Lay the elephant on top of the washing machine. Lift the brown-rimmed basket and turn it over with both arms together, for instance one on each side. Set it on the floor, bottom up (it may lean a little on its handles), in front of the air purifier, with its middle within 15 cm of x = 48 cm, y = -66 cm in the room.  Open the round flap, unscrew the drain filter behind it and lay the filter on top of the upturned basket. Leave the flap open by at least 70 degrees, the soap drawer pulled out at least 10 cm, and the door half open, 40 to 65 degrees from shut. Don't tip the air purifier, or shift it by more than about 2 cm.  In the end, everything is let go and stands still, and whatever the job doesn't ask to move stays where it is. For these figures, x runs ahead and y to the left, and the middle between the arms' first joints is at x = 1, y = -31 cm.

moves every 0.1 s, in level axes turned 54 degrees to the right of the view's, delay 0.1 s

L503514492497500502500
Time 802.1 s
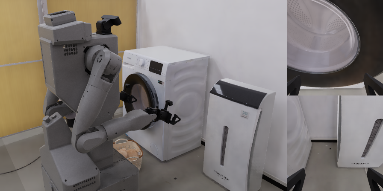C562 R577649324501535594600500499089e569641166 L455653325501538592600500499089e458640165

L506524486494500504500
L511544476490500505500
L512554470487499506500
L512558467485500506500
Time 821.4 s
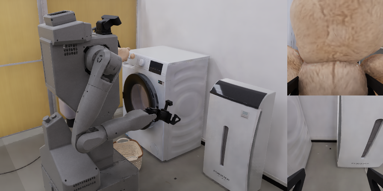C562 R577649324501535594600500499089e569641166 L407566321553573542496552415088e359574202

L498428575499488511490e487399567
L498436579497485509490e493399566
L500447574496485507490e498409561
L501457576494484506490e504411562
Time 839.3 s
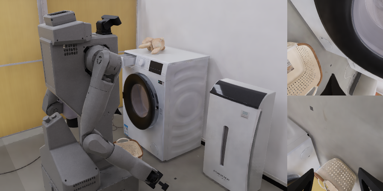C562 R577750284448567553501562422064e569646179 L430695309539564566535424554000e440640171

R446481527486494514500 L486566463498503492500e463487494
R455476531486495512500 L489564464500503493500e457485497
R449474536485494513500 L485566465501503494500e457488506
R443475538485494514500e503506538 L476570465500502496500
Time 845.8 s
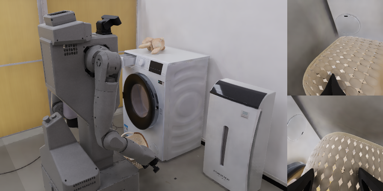C562 R525747303423554534495548412064e568650200 L454748296550542576530409530000e436644184

R491439500518500508500e520494465 L548440516517514494500e500498494
R494442499517500507500 L550443514516515494500e501499497
R495443499516500507500 L552445513515516494500
R494444498516500507500 L552446513515516494500
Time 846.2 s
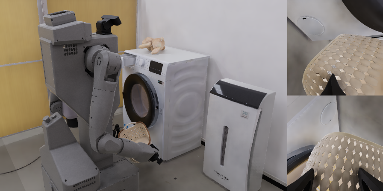C562 R533727307424542550489567427064e577647187 L461727305560523577531405505000e433643182

R494443499518499506500e525492479 L552446515516517495500
R495442500518498506500e533491483 L553446516517517495500
R499446498519496505500e536491488 L555450513517518495500
R500450498519496504500 L557451510517518494500
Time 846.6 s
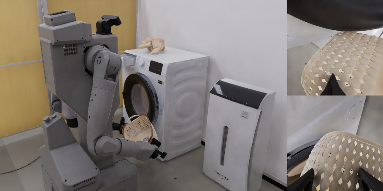C562 R541709310427528562485582444064e586644179 L469709314571507570529406480000e429643187

R497459497518495504500 L553459508517516494500
R494465494518493503500e533492502 L550466505517516495500e510507525
R494477491518490502500e542491511 L549479498517515496500
R498484489519488501500e545491518 L550488493518514496500
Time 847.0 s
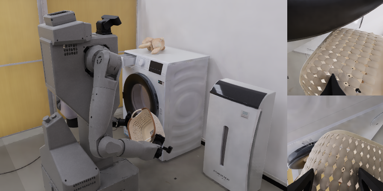C562 R550695312428511568483593467064e597641179 L479695321580488559521414454000e429644197

R502493487519486499500e541492523 L551495485517515497500
R501499486517486498500 L549499480516516498500
R499501483516486498500 L545501474516516500500
R497503480515486498500e528492524 L543500472516516501500
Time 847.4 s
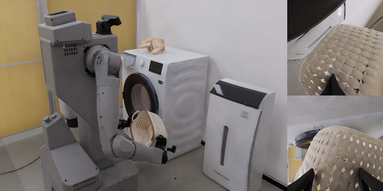C562 R558693309420495559488599492064e614637186 L487694320586476544514427433000e431646206

R498503478514485498500e529490525 L542500469516516502500
R501503478515484497500 L542501467516517503500
R503503481515486496500 L542502464516517504500
R500503481515486496500 L539502464516516505500
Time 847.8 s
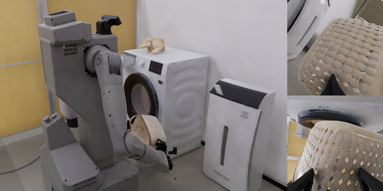C562 R564695300410488543492599511064e625633194 L495695313593474526508445417000e432646211

R498504480515486496500 L536502465516515505500
R499503481515486496500 L535502465516515506500
R501502484515487496500 L536501467516515506500
R501502485515487497500 L535501468516514506500e493498503
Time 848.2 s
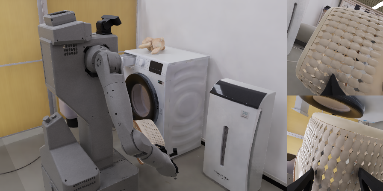C562 R570698291403489523496596529064e631630201 L501698303598481507500464407000e431646213

R500501488516488497500 L534501472516512507500e492498502
R499501490516488496500 L532502474516511508500
R500500493516489497500 L530500479516509507500
R501499494516489497500 L533500482515508506500
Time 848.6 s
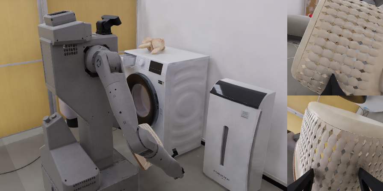C562 R577703285400497506500588547064e635628206 L508702295600495491491484402000e427645214

R502500498516489497500 L532501488516507506500
R501500500516489497500 L532500494516506505500
R503503505516491496500e506495520 L532501502516505504500
R506505508517491496500e506494520 L533501510517504504500
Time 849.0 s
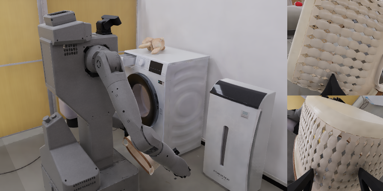C562 R583706284401509493502577564064e637626211 L515708289598512482481503402000e427645214

R510509513517492494500 L538502517518503503500
R510510519517494494500 L540504518518503503500
R508514520516494494500 L539508520517502503500
R506517519515494493500 L540510522516502503500
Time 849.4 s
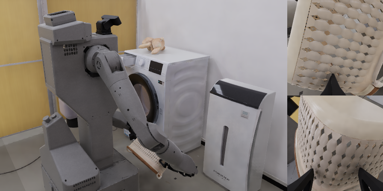C562 R592712288404524487504560580064e639624218 L523714295594528481474525407000e432646219

R495509515510497497500 L531502515510501500500
R494508516510497498500 L530501517510500500500
R497515516512496496500e495501517 L533506521514499500500
R493512514509497497500e496501515 L533504514510501500500
